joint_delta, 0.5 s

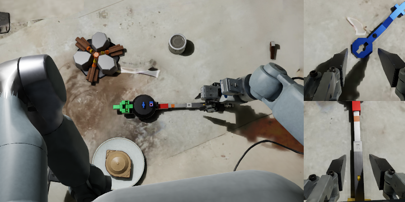R joints -57 48 -10 79 -7 -6 -51, 325 -166 50, 5 53 -85, 99 -10 0, 36. L joints -2 -86 143 -98 90 -40 49, 202 302 24, 29 40 -87, 92 -37 14, 43. Camera 117 19 1204, 20 -3 -98, -14 -99 0

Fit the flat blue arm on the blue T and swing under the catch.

R500500500500500500500499 L511509498520520498486496
